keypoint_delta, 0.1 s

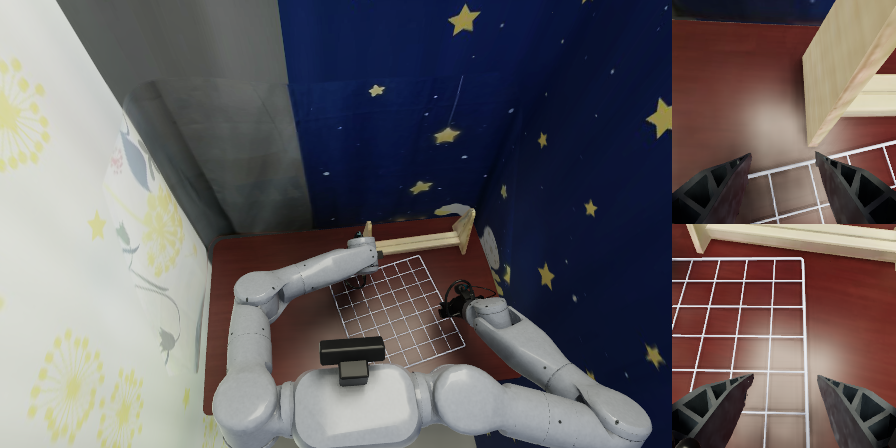R 342 1172 462, -17 83 53, 95 0 31, 45. L 68 1189 618, -1 90 43, 99 -5 12, 44. Camera 1286, -1 84 54, 100 1 0

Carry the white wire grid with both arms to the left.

R506514505508515476507514477 L483513477499505493491505485
